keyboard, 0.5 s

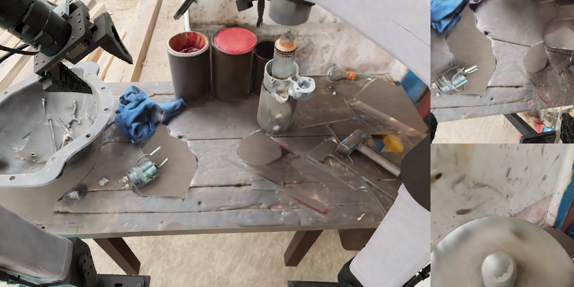R 135 186 512, 55 29 78, 81 5 -59, 76. L -189 295 391, 43 86 27, 85 -49 19, 94. Camera 567, -1 78 63, 100 1 0

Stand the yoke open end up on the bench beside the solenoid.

R> a5 f11 s1 k1 q1 j2 x41 L> d6 f1 k1 q1 l2
